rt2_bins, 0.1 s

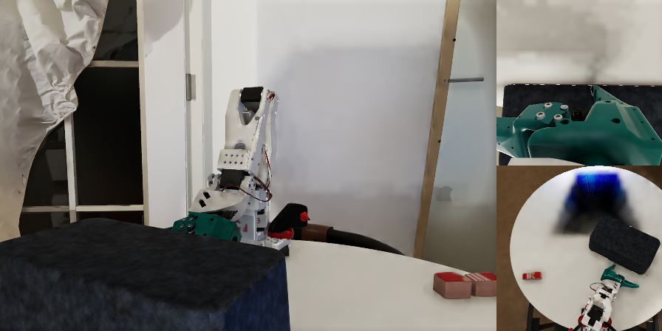R 169 -87 18, 69 -33 -64, 43 90 0, 105. Camera 550 -9 201, -99 -1 -12, -1 100 0

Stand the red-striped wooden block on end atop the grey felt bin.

0 128 128 128 129 130 128 23
